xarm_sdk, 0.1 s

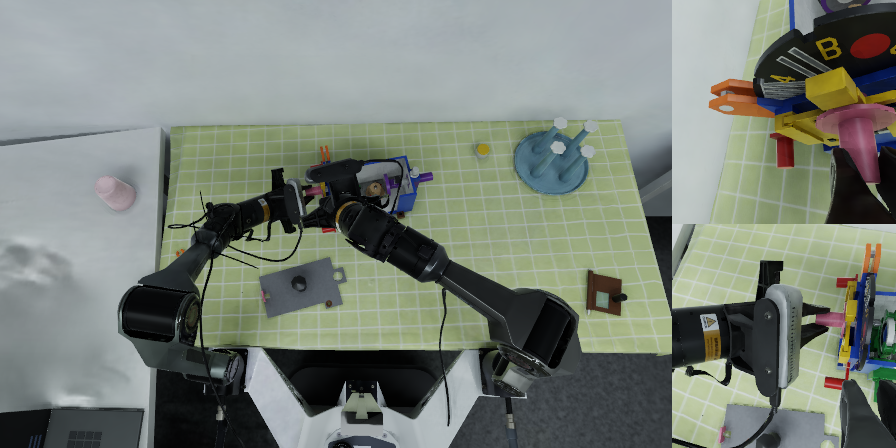R 291 51 279, 51 33 -80, 33 -93 -17, 12. L 377 116 128, 51 -62 -59, -82 -14 -56, 19. Camera -4 -1 999, 33 5 -94, 0 -100 -6
right.set_servo_cartesian([290.9, 51.2, 278.9, -168.1, -35.4, 12.7])
right.set_gripper_position(101)
left.set_servo_cartesian([377.5, 115.8, 127.8, -136.8, -35.7, -108.9])
left.set_gripper_position(160)

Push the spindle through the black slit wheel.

right.set_servo_cartesian([290.8, 51.2, 278.6, -168.1, -35.3, 12.7])
right.set_gripper_position(95)
left.set_servo_cartesian([378.9, 117.2, 125.8, -137.0, -35.9, -108.5])
left.set_gripper_position(54)
